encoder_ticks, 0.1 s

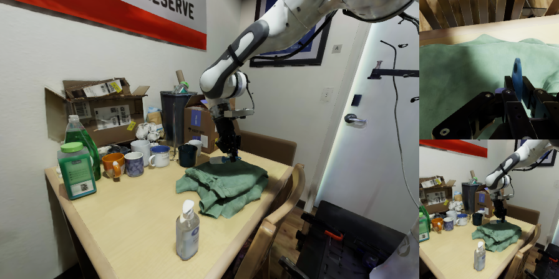R joints -23 28 13 -106 -8 104 -1, 491 -111 146, -48 6 -87, 11 99 1, 12. Camera 189 407 424, 61 -72 -33, -75 -66 5
1786,2365,2191,845,1960,3233,2032,12

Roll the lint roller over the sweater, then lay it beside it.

1786,2390,2188,848,1957,3263,2038,0
